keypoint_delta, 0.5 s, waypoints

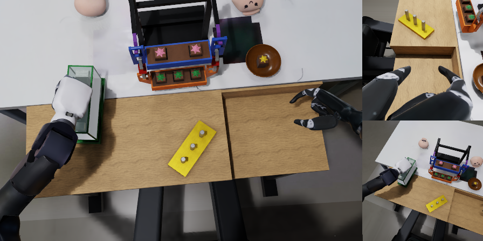R 285 844 222, -74 67 -11, -12 2 99, 43, tips -3 90 170, -5 151 186, -15 93 120, -33 96 122, -55 97 120. L -269 869 268, -40 90 19, 44 0 90, 24, tips -1 111 158, 0 159 167, 8 104 106, 27 105 107, 46 109 109. Camera 1014, 0 97 23, 100 0 0

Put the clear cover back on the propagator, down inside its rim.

R500500500500500496499500505i500499500m500500500 L500512499488500480510500522t500500500i500500500
